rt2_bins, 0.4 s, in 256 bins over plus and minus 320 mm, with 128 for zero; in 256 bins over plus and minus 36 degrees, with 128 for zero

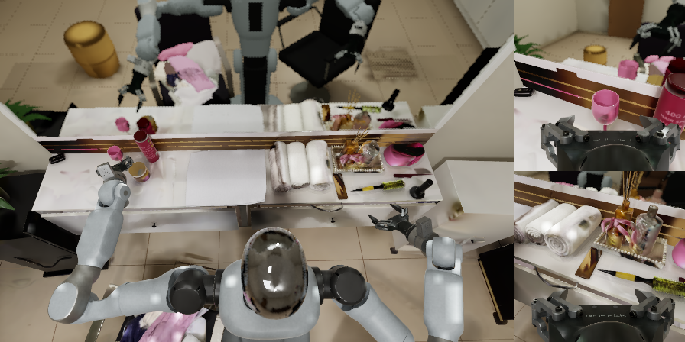R 304 -471 138, 74 29 -61, 39 -92 4, 102. L 553 630 159, 79 37 -50, 42 -91 0, 101. Camera -102 38 1234, 48 -2 -88, -3 -100 0

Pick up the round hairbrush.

0 147 122 118 70 137 187 0 128 128 128 128 128 128 0
